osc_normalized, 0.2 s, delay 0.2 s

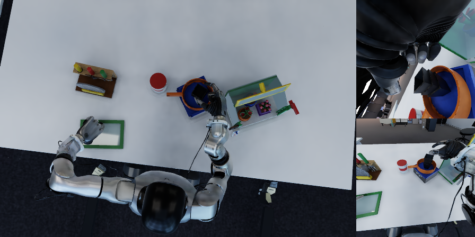R 376 -57 172, 34 87 -35, -93 37 2, 51, tips -16 -65 136, -16 -130 133, 0 -81 80, 14 -82 76, 29 -85 72. L 193 321 18, 25 27 -93, 74 -68 1, 54, tips -11 59 137, -13 126 133, -1 80 80, 14 84 74, 31 84 74. Camera 85 -33 1461, 14 3 -99, 20 -98 0

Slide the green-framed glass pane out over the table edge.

[0.000, 0.000, 0.000, 0.000, 0.000, 0.000, -0.20, 0.000, 0.000, 0.000, 0.000, 0.000, 0.000, 0.000, 0.000, 0.000, 0.000, 0.000, 0.000, 0.000, 0.000, 0.000, 0.019, -0.113, 0.000, 0.004, -0.008, -0.012, -0.19, 0.000, 0.000, 0.000, 0.000, 0.000, 0.000, 0.000, 0.000, 0.000, 0.000, 0.000, 0.000, 0.000, 0.000, 0.000]
